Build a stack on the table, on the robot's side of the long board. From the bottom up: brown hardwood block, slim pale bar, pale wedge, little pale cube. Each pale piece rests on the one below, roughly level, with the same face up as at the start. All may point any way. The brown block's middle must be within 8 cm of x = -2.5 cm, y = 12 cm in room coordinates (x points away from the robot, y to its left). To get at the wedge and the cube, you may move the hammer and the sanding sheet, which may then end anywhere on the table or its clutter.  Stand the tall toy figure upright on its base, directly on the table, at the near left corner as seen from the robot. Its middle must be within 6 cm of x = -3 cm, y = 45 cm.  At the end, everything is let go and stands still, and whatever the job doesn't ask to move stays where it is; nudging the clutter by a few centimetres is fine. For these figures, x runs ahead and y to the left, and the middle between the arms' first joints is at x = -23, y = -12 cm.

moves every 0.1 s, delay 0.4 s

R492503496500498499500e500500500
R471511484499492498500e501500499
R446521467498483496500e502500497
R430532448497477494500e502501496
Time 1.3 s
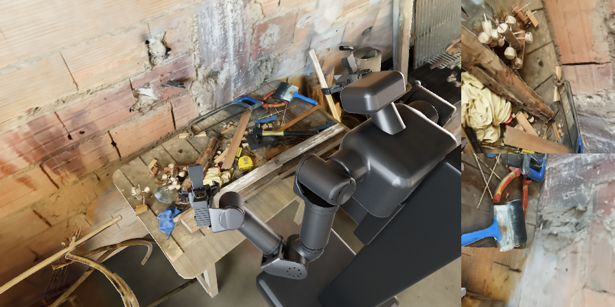C553 R615752542438556555566498575107e667753443 L476757408483560578598499521107e559751341

R425538432496474493500e503501494
R429541421495473493500e504501494
R442539421495475494500e504501494
R459533431496480495500e504501494
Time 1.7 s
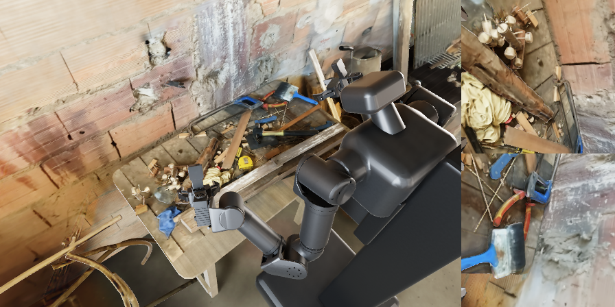C553 R592761527430561538545496589107e667753441 L476757408483560578598499521107e559751341

R477522454498488496500e503500495
R491510479499495498500e502500498
R499503495
R501502500
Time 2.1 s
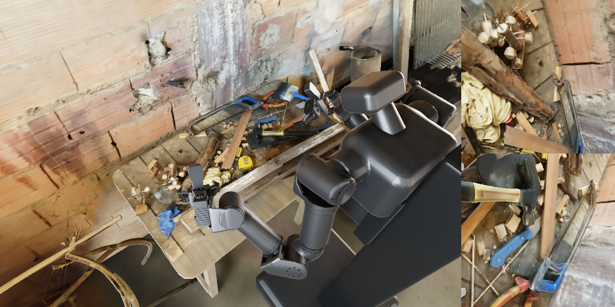C553 R572773501427567513517499599107e668754440 L476757408483560578598499521107e559751341

hold
hold
hold
hold
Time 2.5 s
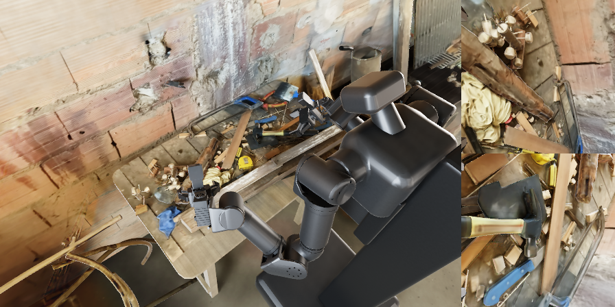C553 R570775495427568509513500599107e668754439 L476757408483560578598499521107e559751341

R493506499500498500460
R486511498500497500460
R478517499500498500460
R473521501500499501480e489499510
R478517500500500501493e494498513
R490508503
R494503501
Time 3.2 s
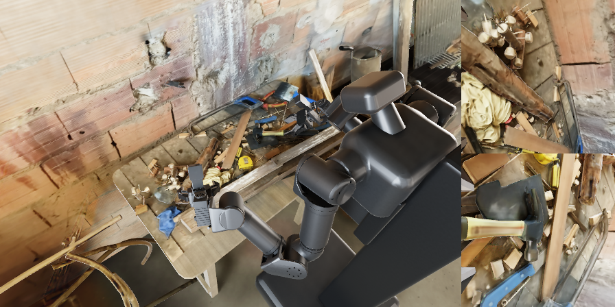C553 R565780495428569508511499599066e667754440 L476757408483560578598499521107e559751341

R497501501500499500460
R498499499499499500460e502499506
R498498500500500500460e502499506
R499499500500500500472
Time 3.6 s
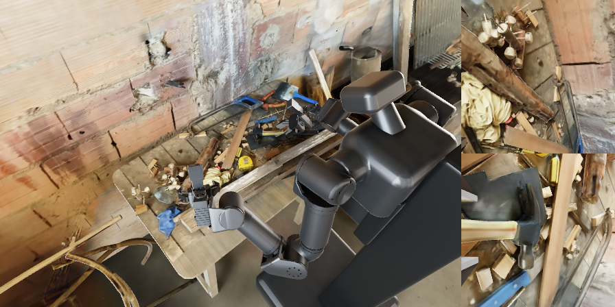C553 R560785496427568508511499599059e665753443 L476757408483560578598499521107e559751341

R499499500500500500472
R499499499500500500472
R499486500
R499474500
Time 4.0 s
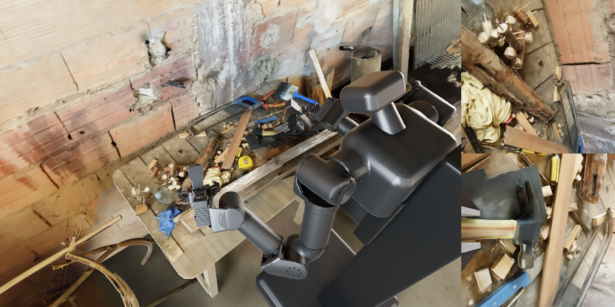C553 R559786496428568508510500599029e665753444 L476757408483560578598499521107e559751341

R497464502
R496461503502499502490e499495520
R496474503502499502490e501496515
R497486504503500502490
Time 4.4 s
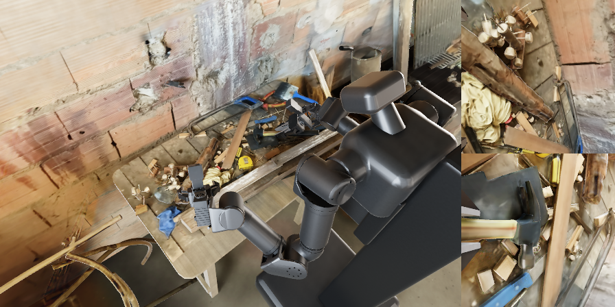C553 R560783495429570507511502599029e664753446 L476757408483560578598499521107e559751341

R498495502
R498496500
R498496500
R498496501
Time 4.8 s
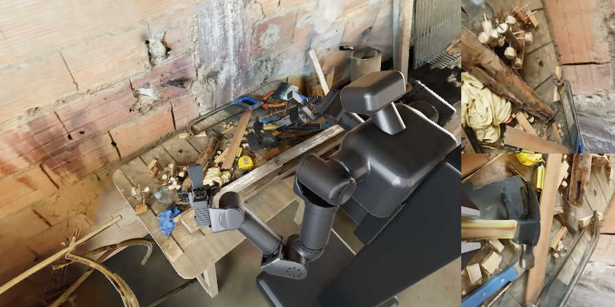C553 R560774495428569507510500599029e664752450 L476757408483560578598499521107e559751341

R499497501
R499497500
R499498500
hold
hold
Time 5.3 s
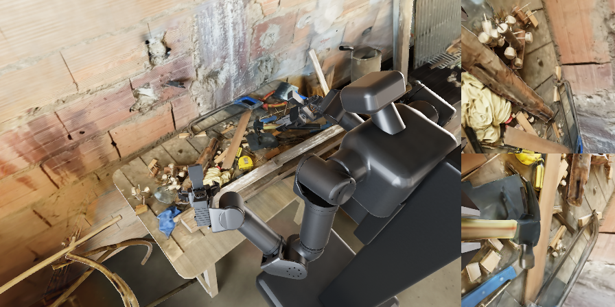C553 R559773495428569508510500599029e664752450 L476757408483560578598499521107e559751341

hold
R500501501500499500490e501499502
R500504502500496501490e504499504
R501507505500492501490e507497508
R504511509499490501490e510496512
R507513511499488501490e513494515
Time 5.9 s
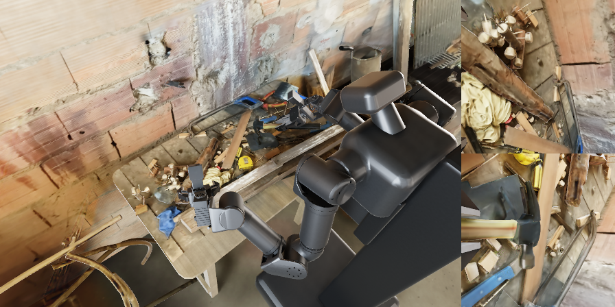C553 R559773495427568507510500600029e664751451 L476757408483560578598499521107e559751341

R513514513499486501490e515492517
R518513515499485502490e517491519
R524512518499485502490e518490519
R530509520499485502490e518488519
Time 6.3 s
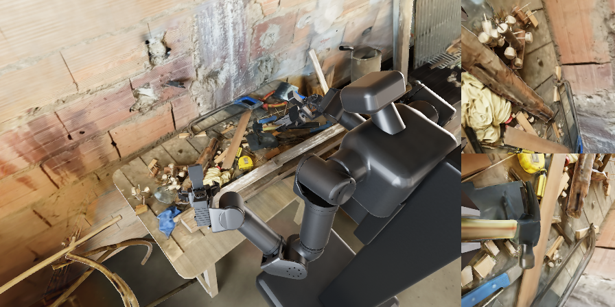C553 R559776497425566495494501600029e668750455 L476757408483560578598499521107e559751341

R534506521499486502490e518488519
R537503522500487502490e517487517
R538500521500489502490e516488515
R536498519500491502490e514488513
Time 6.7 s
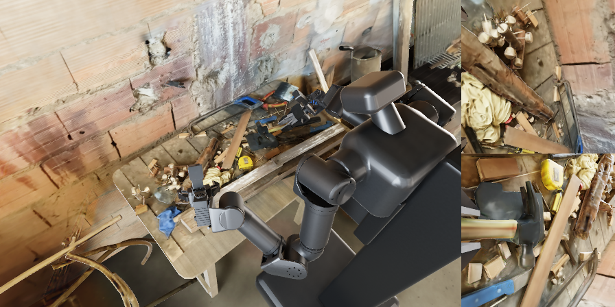C553 R568780501426562475470503595029e674746461 L476757408483560578598499521107e559751341

R532496517501492502490e512490511
R525496514501494501490e509492509
R516497510e505495506
R507498505e503497502
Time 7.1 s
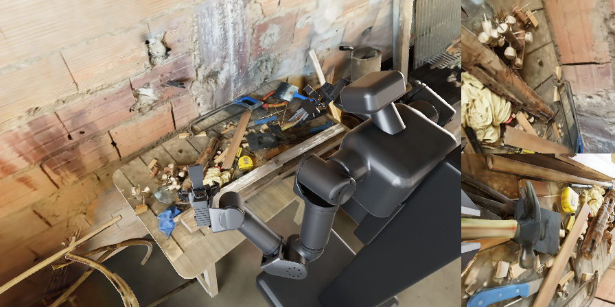C553 R582781507429559461453501588029e680742467 L476757408483560578598499521107e559751341

R503499502
R502500501
R502500501
hold
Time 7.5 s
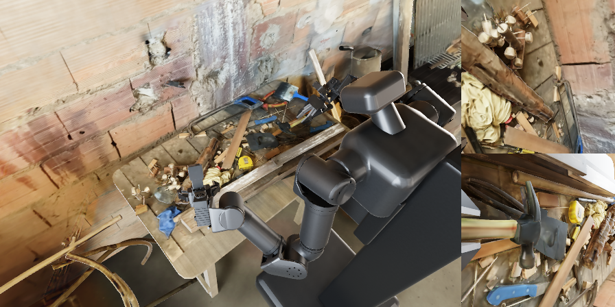C553 R588780511431559458448500586029e683740470 L476757408483560578598499521107e559751341

hold
hold
hold
hold
hold
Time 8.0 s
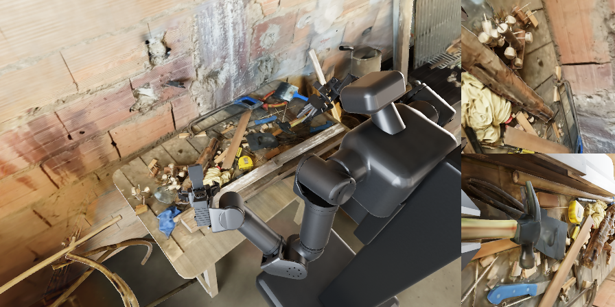C553 R589780511431559458448500586029e683740470 L476757408483560578598499521107e559751341

R500510500
R500520500
R499521499
R497515499
R497508500
R498506499
R499504498500499500522
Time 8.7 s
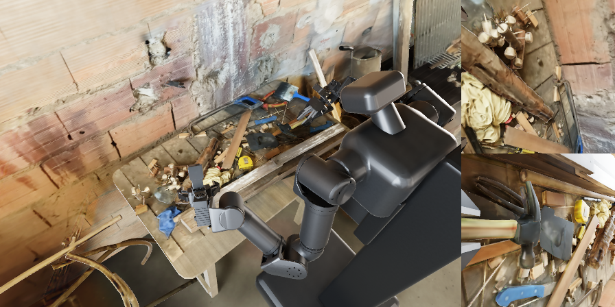C553 R590786511431559458448500586029e682740470 L476757408483560578598499521107e559751341

R498503498500499500522
R498487498500500500519
R499474498499500499505
R501473499500500499540
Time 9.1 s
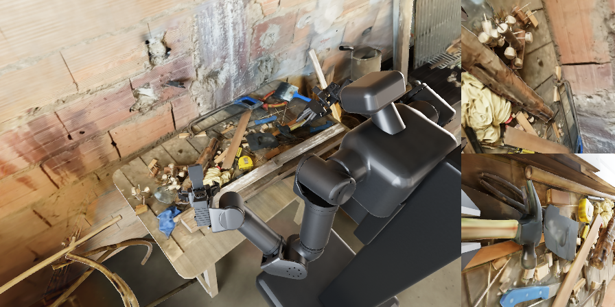C553 R589788512431559458448500586031e681740470 L476757408483560578598499521107e559751341

R502481499501500499540
R502493498500500499540
R502501499499500499526
R501504498499500499515
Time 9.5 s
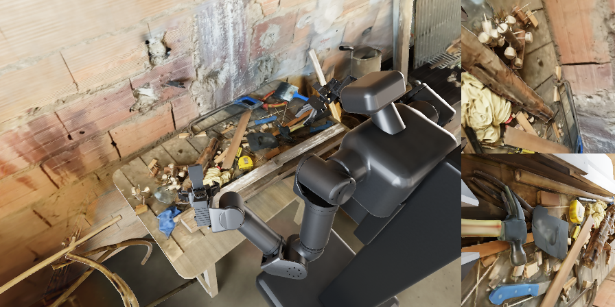C553 R588778512430558458448499586061e682739470 L476757408483560578598499521107e559751341

R501504499500500499506
R501503499
R501504499
R501503499
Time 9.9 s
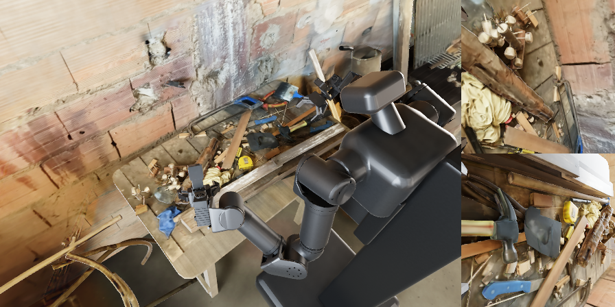C553 R589776511430558458448499585106e683739470 L476757408483560578598499521107e559751341

R500503499
R500502499
hold
hold
hold
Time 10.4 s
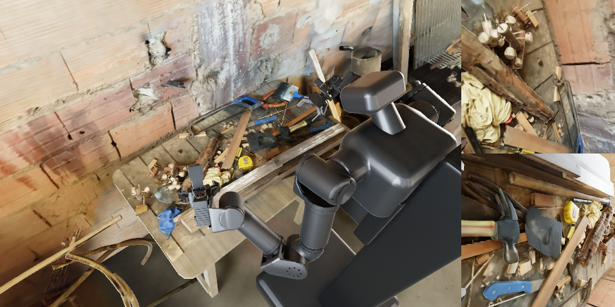C553 R589776511431559458448499585107e683739470 L476757408483560578598499521107e559751341

R497501499e499501500
R489503496499502499500e495503499
R479505491498504497500e490505497
R468506486499505497500e485507497
R460506483500506497500e481508496
R457506479500507495500e477509495
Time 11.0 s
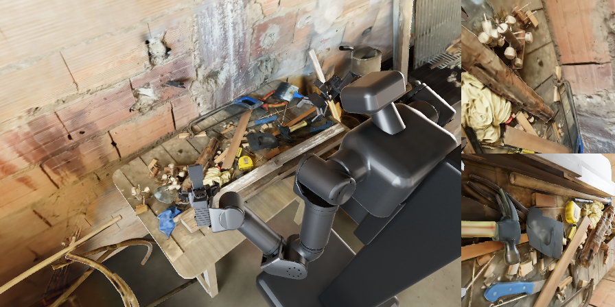C553 R588778511431559459450501586107e682740470 L476757408483560578598499521107e559751341

R455503476501508495500e474509494
R454500475502508495500e473508494
R456497475503508495500e471507494
R460493475505508496500e472506493
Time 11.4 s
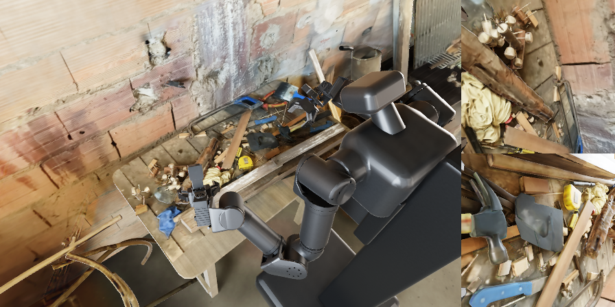C553 R574782505432564466460506591107e676742468 L476757408483560578598499521107e559751341

R465490476505508497500e474505493
R471489478505508497500e475503493
R476487481505507497500e477502494
R481487483504505498500e480501495
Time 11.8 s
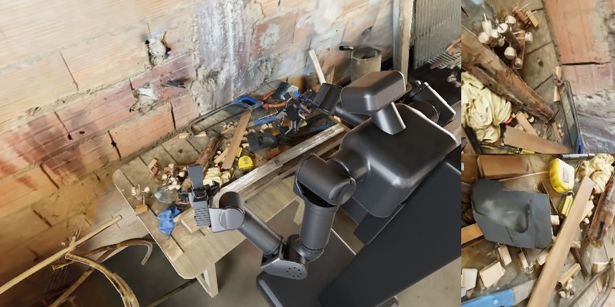C553 R557783496434572479474504596107e665745465 L476757408483560578598499521107e559751341

R486488488503504499500e486500496
R491491493502502500500e492500498
R495494497e497500499
R498497500
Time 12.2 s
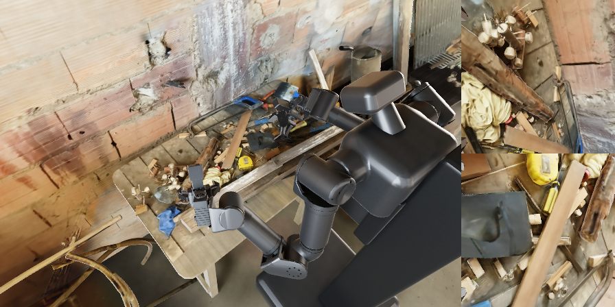C553 R549780489436576492486498599107e657747463 L476757408483560578598499521107e559751341

R499498500
R498498499
R498498499
R499498500
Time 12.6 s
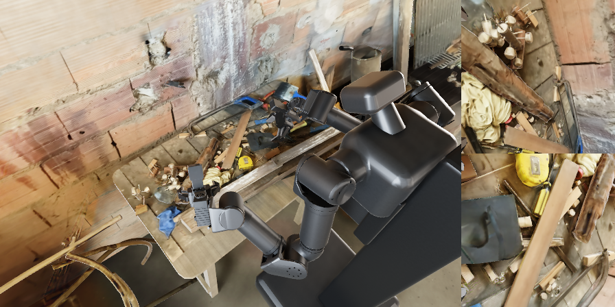C553 R547779488436577495487497599107e654747462 L476757408483560578598499521107e559751341

hold
hold
hold
hold
R496514501500496500500
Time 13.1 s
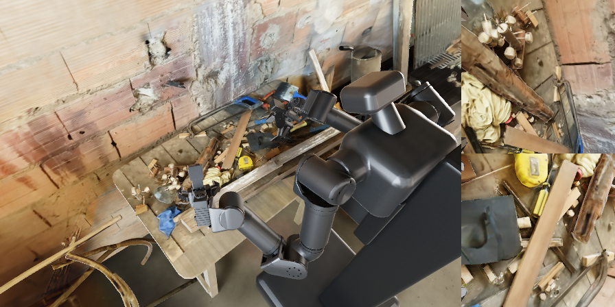C553 R546779487436576494486496599107e654747462 L476757408483560578598499521107e559751341

R492529501500492500500
R497530502500494499500
R491527500
R482529497e487497502
R483523494e487496504
R492512499
R496505499
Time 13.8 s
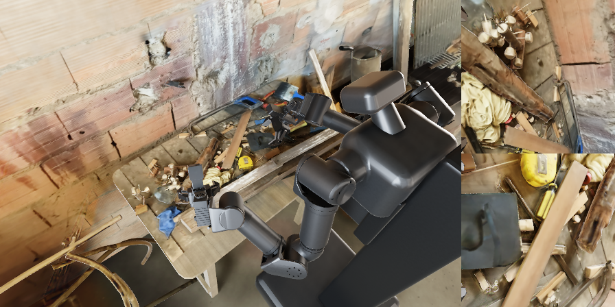C553 R543788488436576490480495598107e653746462 L476757408483560578598499521107e559751341

R498503498500500499482
R499502499500500500482
R500502500500500500487
R501503499499500499490
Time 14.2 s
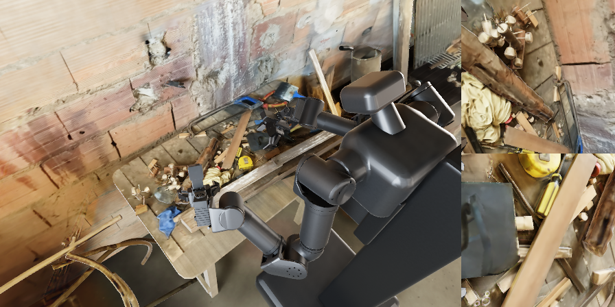C553 R538794487436576490479496598107e650746463 L476757408483560578598499521107e559751341

R502503499499500499490
R501502499499500499490
R501483500
R501464500
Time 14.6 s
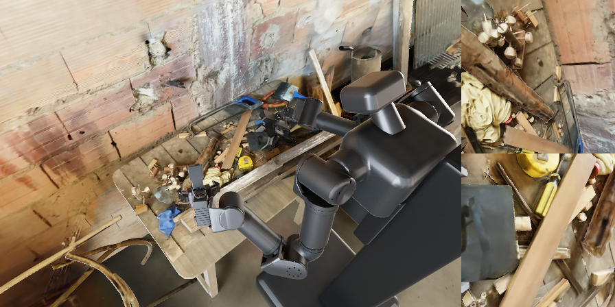C553 R537794487436576490479496598099e649745463 L476757408483560578598499521107e559751341

R497450502
R498450502e498487522
R498470501e500490516
R499488504
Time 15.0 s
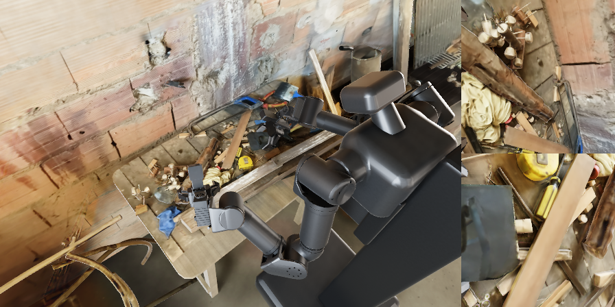C553 R538785486437577488479498598099e648744466 L476757408483560578598499521107e559751341

hold
hold
hold
hold
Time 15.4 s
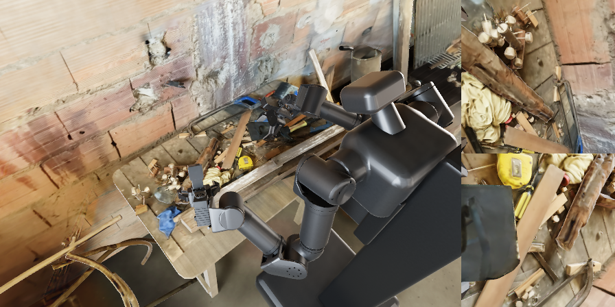C553 R538776486437577489479497598099e648741470 L476757408483560578598499521107e559751341

R501501503e502500501
R506505513500499500490e507498505
R513510527500497500490e513495511
R522514543500497499490e519492516
R531515553500497499490e523489519
R539513560500497499490e526487520
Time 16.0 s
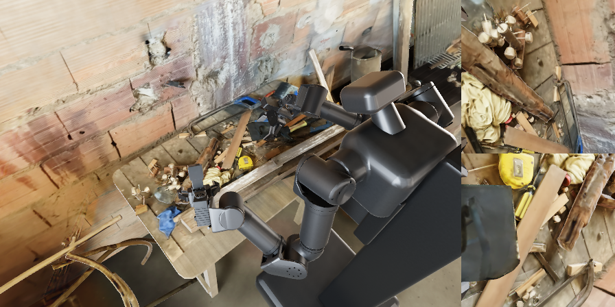C553 R538776487437576488477497597099e650740471 L476757408483560578598499521107e559751341

R547509564500497499490e528484520
R552504564500497500490e528483520
R555499562501498500490e527482518
R555495555502498500490e525483515
